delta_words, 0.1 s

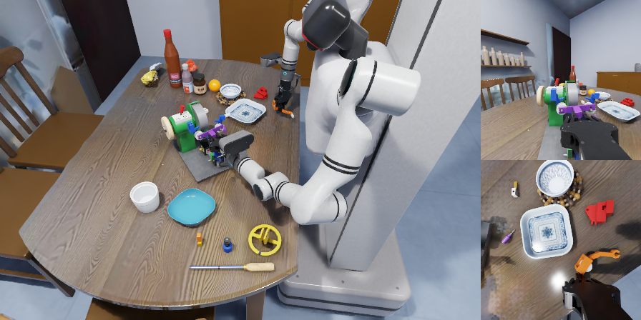R 165 760 1063, -8 99 -10, 72 12 68, 9. L -99 681 787, -52 16 84, 85 1 53, 18. Camera 807, -1 71 70, 100 1 0

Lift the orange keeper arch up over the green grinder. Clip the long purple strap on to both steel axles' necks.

R right 0 close 9 L down 11 near 5 tipnear 2 ccw 1 tipright 1 close 18
